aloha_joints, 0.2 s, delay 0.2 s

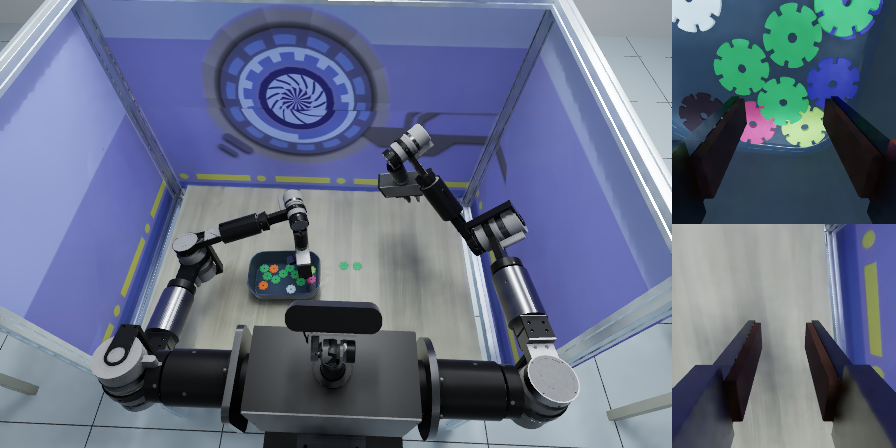R joints -9 94 48 -69 22 133 38, 593 -231 271, 27 -36 -89, -14 -93 33, 23. L joints 12 91 -11 -74 105 -98 7, 446 120 36, -1 1 -100, 98 18 0, 42. Camera -195 -14 1281, 56 2 -83, 4 -100 0
[0.211, 1.588, -0.198, -1.285, 1.830, -1.703, 0.130, 0.57, -0.161, 1.634, 0.831, -1.204, 0.392, 2.324, 0.670, 0.32]

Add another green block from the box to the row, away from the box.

[0.235, 1.585, -0.180, -1.282, 1.847, -1.678, 0.169, 0.56, -0.161, 1.634, 0.831, -1.204, 0.392, 2.324, 0.670, 0.33]
